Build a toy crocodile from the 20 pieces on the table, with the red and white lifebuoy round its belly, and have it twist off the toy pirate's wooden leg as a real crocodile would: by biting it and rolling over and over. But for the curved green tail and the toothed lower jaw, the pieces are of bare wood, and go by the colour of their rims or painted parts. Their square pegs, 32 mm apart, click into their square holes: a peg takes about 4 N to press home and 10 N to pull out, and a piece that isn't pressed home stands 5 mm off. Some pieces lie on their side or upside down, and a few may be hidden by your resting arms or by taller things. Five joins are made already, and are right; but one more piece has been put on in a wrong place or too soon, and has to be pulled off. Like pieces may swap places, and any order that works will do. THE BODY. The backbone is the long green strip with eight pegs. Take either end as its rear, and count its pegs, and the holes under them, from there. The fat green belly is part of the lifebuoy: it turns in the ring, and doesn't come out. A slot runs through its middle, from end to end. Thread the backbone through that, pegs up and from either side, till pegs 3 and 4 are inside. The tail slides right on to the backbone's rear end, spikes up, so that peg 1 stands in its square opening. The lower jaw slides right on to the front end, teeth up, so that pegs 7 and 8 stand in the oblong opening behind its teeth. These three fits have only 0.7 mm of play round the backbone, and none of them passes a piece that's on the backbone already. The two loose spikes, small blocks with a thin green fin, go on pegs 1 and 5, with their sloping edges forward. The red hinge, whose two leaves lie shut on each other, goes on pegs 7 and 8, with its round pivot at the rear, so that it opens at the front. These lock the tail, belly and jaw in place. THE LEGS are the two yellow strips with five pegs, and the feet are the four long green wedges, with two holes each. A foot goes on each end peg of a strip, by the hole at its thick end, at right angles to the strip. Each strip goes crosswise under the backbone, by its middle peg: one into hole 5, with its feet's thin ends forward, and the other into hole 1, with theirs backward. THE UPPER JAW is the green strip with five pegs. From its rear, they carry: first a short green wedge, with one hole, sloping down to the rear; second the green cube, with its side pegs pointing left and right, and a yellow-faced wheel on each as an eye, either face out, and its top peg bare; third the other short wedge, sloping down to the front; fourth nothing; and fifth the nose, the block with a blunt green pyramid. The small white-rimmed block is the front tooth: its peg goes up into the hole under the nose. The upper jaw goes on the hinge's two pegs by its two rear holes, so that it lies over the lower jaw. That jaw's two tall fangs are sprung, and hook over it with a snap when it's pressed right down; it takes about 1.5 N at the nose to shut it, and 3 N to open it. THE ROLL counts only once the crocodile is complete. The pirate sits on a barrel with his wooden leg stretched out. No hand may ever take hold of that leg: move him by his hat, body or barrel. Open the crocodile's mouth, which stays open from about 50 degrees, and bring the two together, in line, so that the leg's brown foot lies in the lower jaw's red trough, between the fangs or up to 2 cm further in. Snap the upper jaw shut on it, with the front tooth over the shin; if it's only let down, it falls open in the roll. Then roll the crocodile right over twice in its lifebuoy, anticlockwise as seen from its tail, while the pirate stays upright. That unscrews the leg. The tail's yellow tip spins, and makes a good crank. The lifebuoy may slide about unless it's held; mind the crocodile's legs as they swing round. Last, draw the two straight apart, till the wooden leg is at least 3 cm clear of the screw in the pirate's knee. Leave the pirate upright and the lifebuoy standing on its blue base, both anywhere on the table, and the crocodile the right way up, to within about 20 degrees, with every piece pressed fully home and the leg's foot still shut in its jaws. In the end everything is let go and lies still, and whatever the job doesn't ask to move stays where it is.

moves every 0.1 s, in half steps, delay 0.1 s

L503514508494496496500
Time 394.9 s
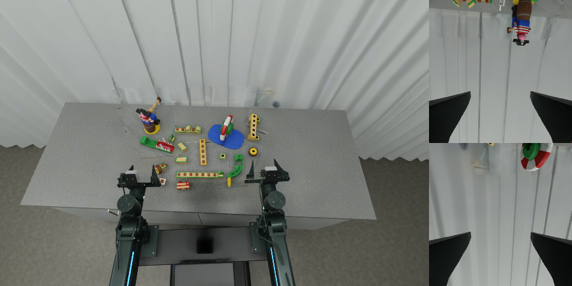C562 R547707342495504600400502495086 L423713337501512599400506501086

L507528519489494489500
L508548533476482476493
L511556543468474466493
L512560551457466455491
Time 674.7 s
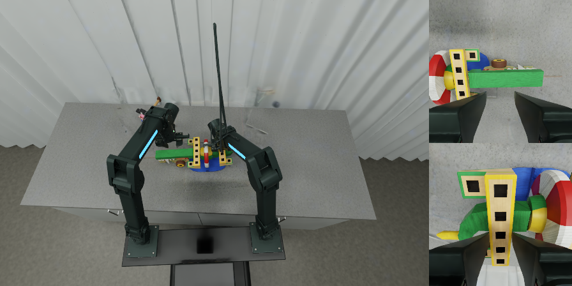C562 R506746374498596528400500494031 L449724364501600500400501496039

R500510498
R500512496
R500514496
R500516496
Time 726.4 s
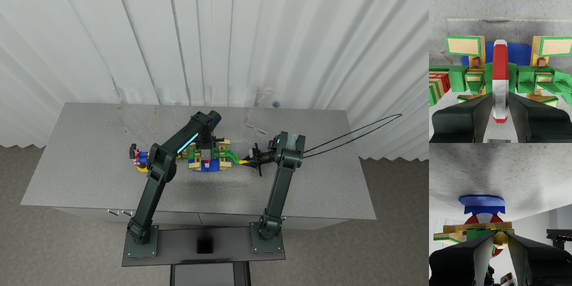C562 R531763361409542497504500400018 L487745373500600500600500503020

R501524512 L498506498
R501532516 L498506498
R502536528 L496506496
R501536536 L496504496
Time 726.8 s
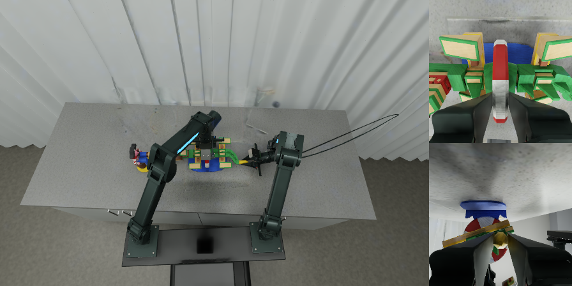C562 R531768364409542496504500400018 L487745373500600500600500503020

R501530546 L498504498
R500522552 L498506498
R500510554 L498504496
R498500554 L498504496
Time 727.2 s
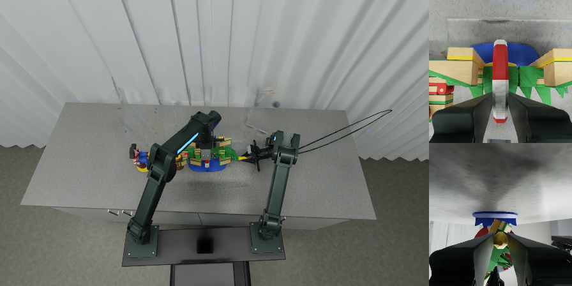C562 R531773373410543496505501400018 L487745373500600500600500503020

R498486550 L498504498
R498476550 L498504498
R499466542 L498504498
R497458536 L498504498
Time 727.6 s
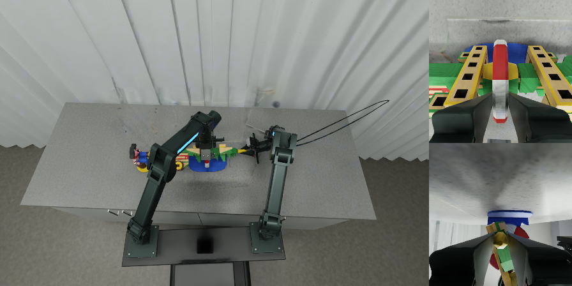C562 R531770382410544496505501400018 L487745373500600500600500503020

R498450526 L498504498
R499446520 L498504498
R499440508 L498502498
R500432500 L498502498
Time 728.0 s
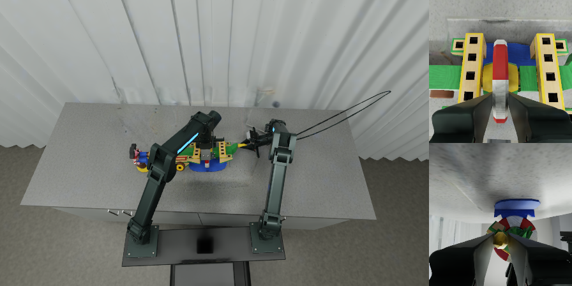C562 R531762387410544496504500400018 L487745373500600500600500503020

R501434486 L498502498
R502440476
R501450464
R501458458
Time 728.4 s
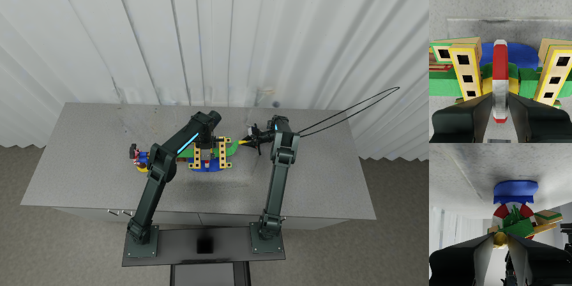C562 R531751383410543497503499400018 L487745373500600500600500503020

R501470452
R502480448
R502492444
R502502444
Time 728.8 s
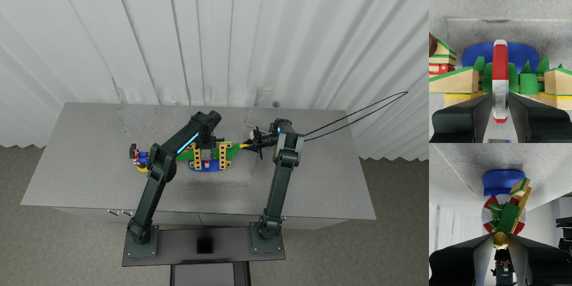C562 R531747374409542497503499400018 L487745373500600500600500503020

R504516446
R504526450
R503538456
R503546462
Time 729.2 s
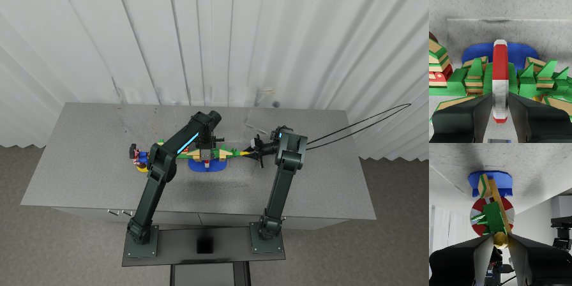C562 R531750365408540498502499400018 L487745373500600500600500503020

R502554472504496494490
R503562480502496494490
R502566494502496494490
R504564506
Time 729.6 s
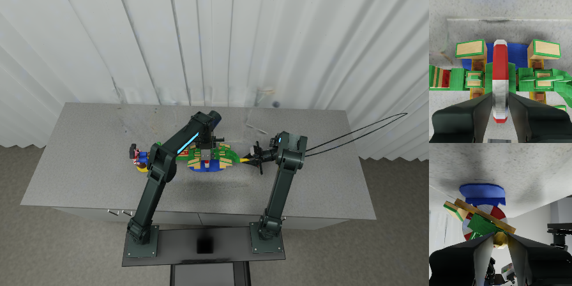C562 R531759360409541497503499400018 L487745373500600500600500503020

R503558520
R502552530
R501544540
R501536546
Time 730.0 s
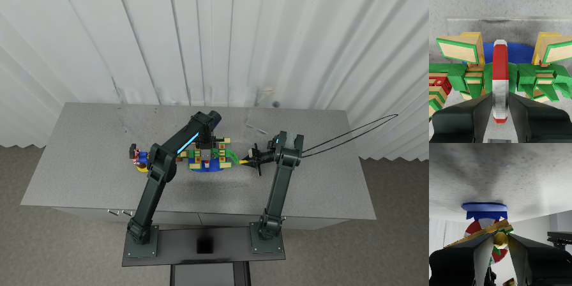C562 R532769365410543496504501400018 L487745373500600500600500503020

R498524550
R498514552
R498502552
R498492552
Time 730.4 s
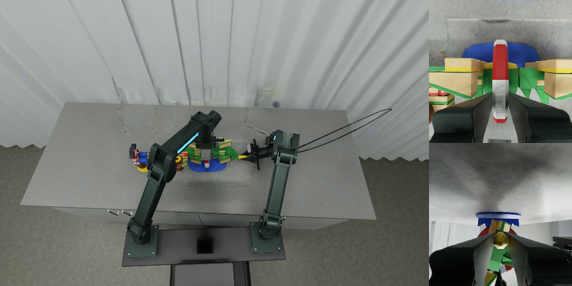C562 R531773374410543497505502400018 L487745373500600500600500503020

R499480548
R499472544
R499462536
R498454532
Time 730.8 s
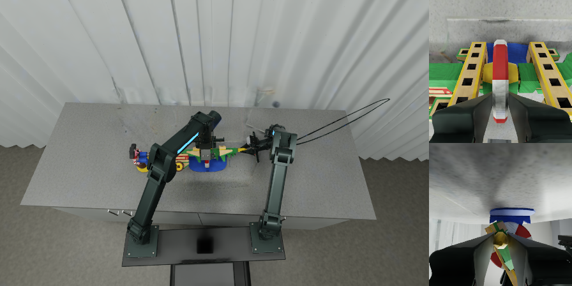C562 R531769383410544496505502400018 L487745373500600500600500503020

R499448520
R499444514
R500438502
R501434492
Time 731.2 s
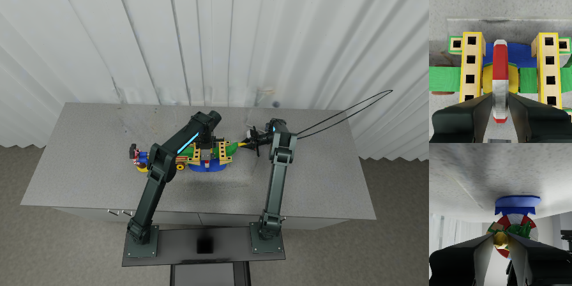C562 R531760386410544496504500400018 L487745373500600500600500503020

R501438480
R502446470
R501456460
R503466454
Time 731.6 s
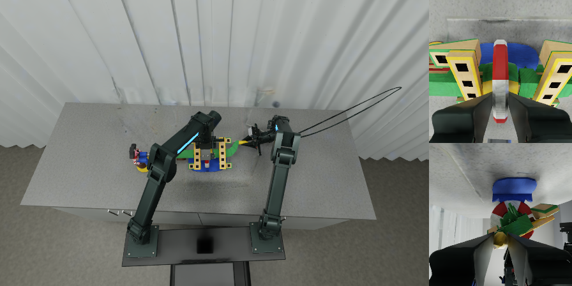C562 R531750382410543497503500400018 L487745373500600500600500503020

R504480448
R504490446
R504502444
R504512446
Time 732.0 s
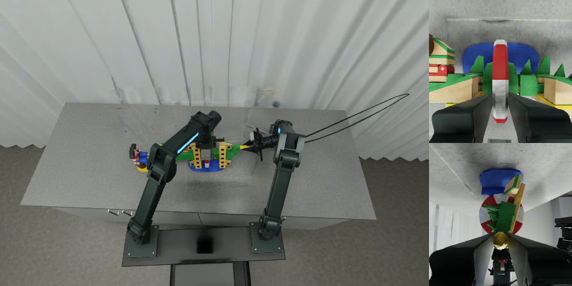C562 R531747373409542497503500400018 L487745373500600500600500503020

R504524450
R503534452
R505546460
R504550470
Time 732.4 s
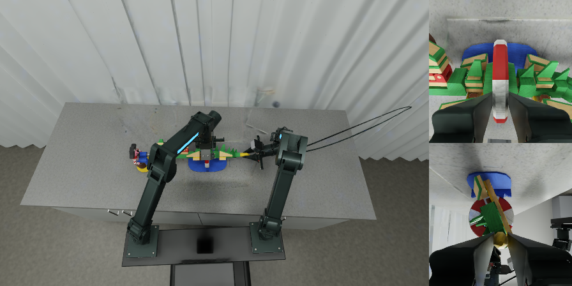C562 R531750364408540498502500400018 L487745373500600500600500503020

R503540482502496494490
R503538488500496494490
R504536494
R502536496
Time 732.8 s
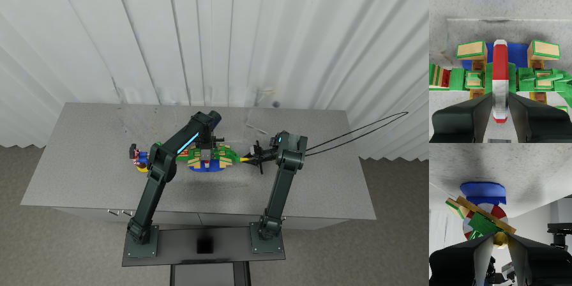C562 R531756361409541497503500400018 L487745373500600500600500503020

R502528498
R504522502
R504520502
R502522504
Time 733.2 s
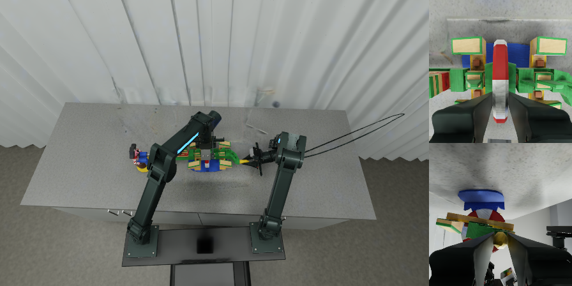C562 R531760360409542497503499400018 L487745373500600500600500503020

R502520504
R502516504
R504514506
R502510504
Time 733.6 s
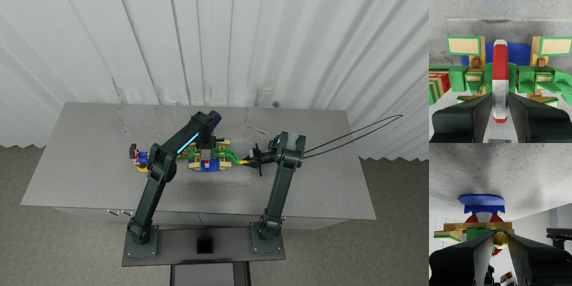C562 R531763361409542497504500400018 L487745373500600500600500503020

R502508502
R502504502
R502504502
R502504502
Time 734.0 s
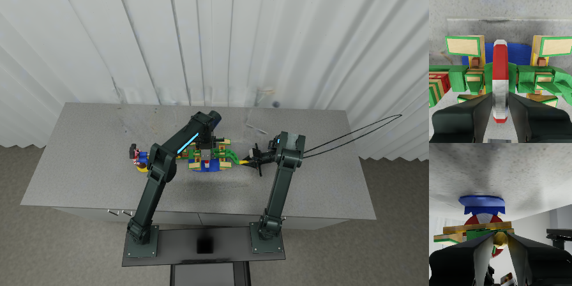C562 R531763361409542497504500400018 L487745373500600500600500503020

R502504502
R502504502
R502504502
hold
hold
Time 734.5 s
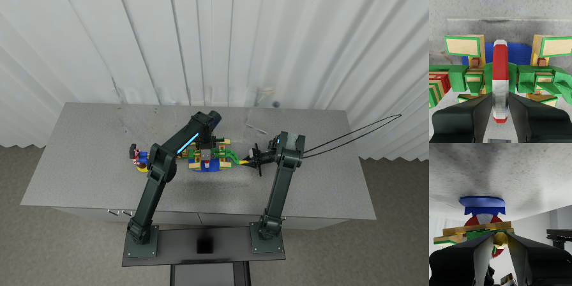C562 R531764361409542497504500400018 L487745373500600500600500503020

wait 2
L500500502
L502500502500500498490
L502500502500500498522
L502500504502500498522
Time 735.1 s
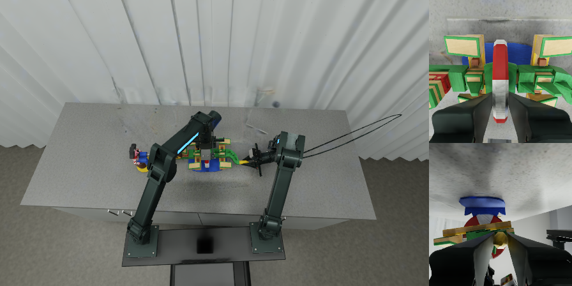C562 R531764361410542497504500400018 L486746373499600499600501503024

L504498504502500498517
L511490511506500496500
L513490511506500494500
L513490511506500494500
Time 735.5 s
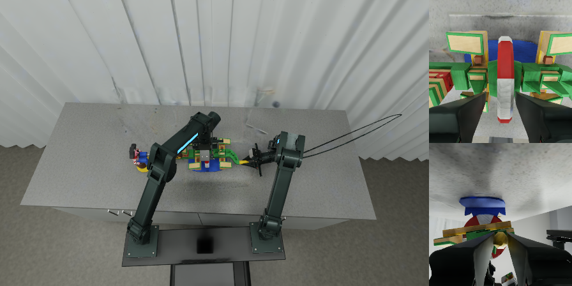C562 R532764361410543497504500400018 L485747372498600498600502503041

L509492509
L506492504
L504494502
L502484500
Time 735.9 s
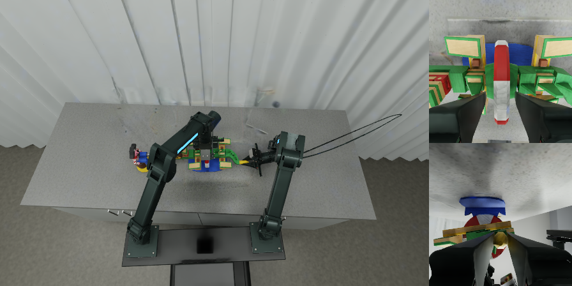C562 R532764361410543497504500400018 L486746374500600500600500503041

L502472498
L490444497498490500500
L476424494498478502500
L430430491496442500500
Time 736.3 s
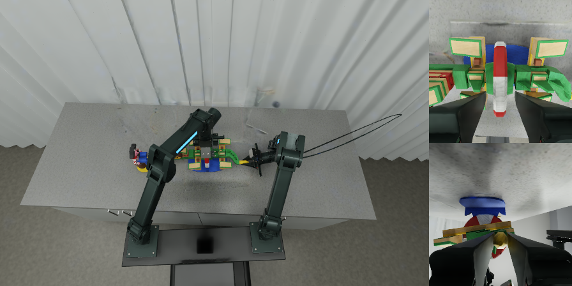C562 R532764361410543497504500400018 L486739374501600501600499506041

L391448488496414500500
L376470491496394500500
L388480496498388500500
L402488495500388498500
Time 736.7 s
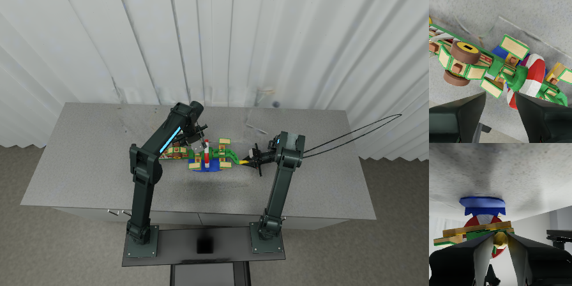C562 R532764361410543497504500400018 L467729372500600499583500555041

L406490495500388498500
L410490497500388498500
L412492496500386498500
L414492494500386496500
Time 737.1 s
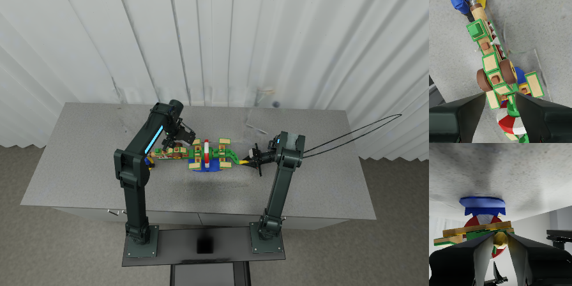C562 R532764361410543497504500400018 L447726371499600499520501598041

L414492496500386496500
L414494498500388496500
L412496496500388498500
L408494493502386498500
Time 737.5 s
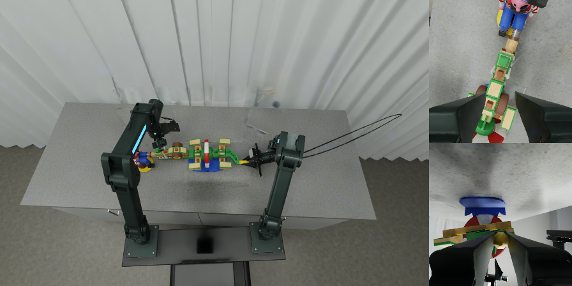C562 R532764361410543497504500400018 L429725369500600499452501588041

L406494495502386498500
L396494496502388498500
L388496496502388498500
L388506496502400498505
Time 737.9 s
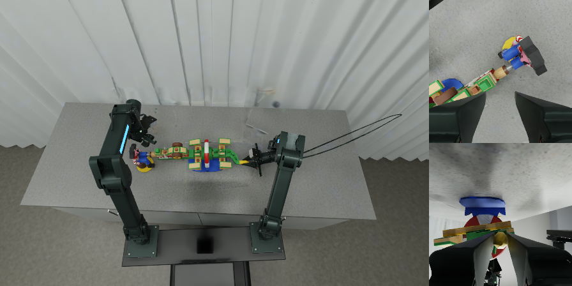C562 R532764361410543497504500400018 L410724367500600500407500536041

L392518496502414498505
L436530499502450498500
L473534506502478500500
L499524508
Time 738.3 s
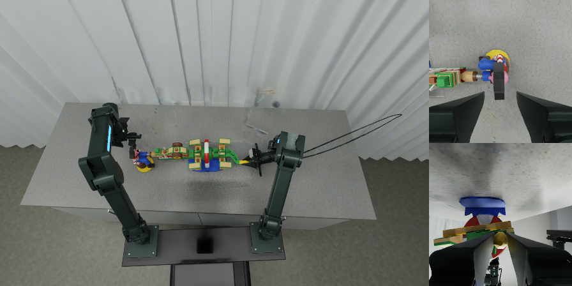C562 R532764361410543497504500400018 L397727366500600499400500499045

L501512508
L498504506
L498502504
L498502504
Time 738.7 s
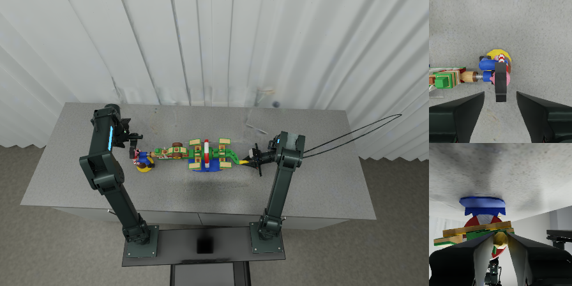C562 R532764361410543497504500400018 L397729366501600499400501498045

L498502504
L498502502
hold
hold
hold
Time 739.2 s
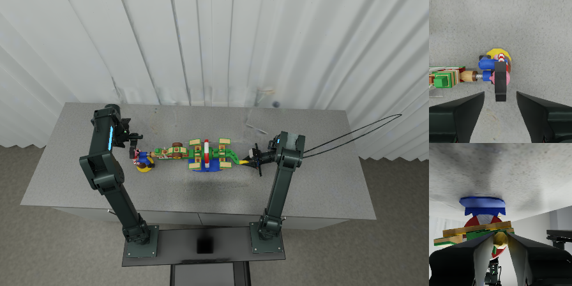C562 R532764361410543497504500400018 L397729367500600500400500498045

hold
L498512500
L498522500500496500500
L498528500
L498528502
L498526502
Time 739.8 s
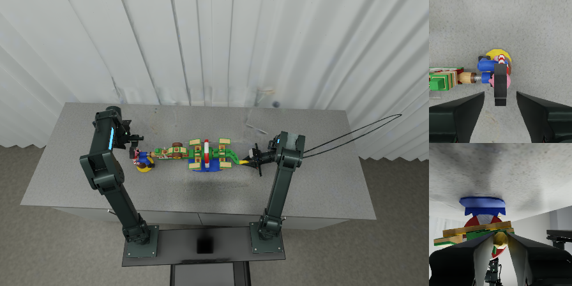C562 R532764361410543497504500400018 L397734366500600500400500497045

L498520502
L498516502
L498516502
L500518502
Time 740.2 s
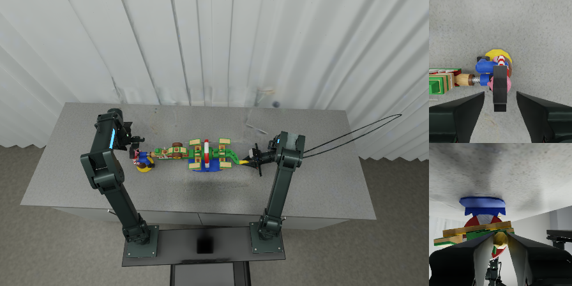C562 R532764361410543497504500400018 L397737366500600500400500497045

L500514500
L500508500
L500506502
L500504502500500500461
